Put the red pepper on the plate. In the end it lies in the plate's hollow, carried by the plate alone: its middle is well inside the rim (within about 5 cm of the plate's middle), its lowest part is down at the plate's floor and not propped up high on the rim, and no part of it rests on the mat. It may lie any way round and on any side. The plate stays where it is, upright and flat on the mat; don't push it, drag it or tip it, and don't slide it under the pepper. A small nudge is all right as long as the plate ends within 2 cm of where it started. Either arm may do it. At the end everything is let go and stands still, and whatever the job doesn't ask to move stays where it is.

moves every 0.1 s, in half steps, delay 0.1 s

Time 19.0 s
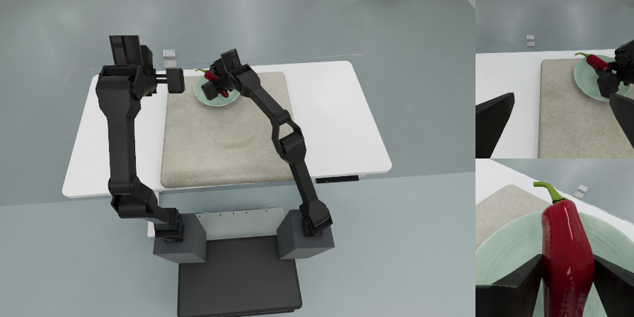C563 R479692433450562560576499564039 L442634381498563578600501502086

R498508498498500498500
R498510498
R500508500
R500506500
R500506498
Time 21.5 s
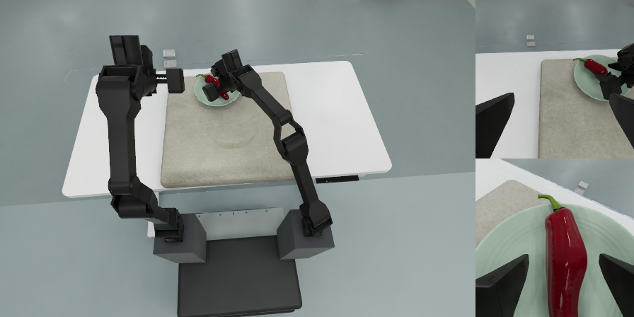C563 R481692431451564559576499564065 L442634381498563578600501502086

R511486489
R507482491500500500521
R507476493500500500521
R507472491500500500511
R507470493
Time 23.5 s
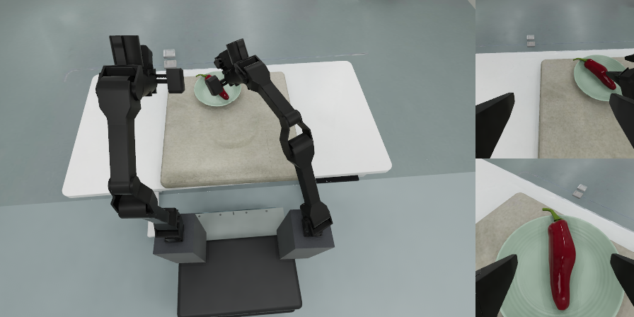C563 R485678426451564559576499564086 L442634381498563578600501502086

hold
hold
hold
hold
hold
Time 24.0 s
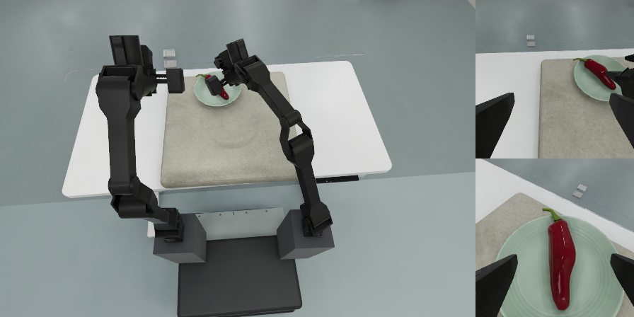C563 R485678426451564559576499564086 L442634381498563578600501502086

done
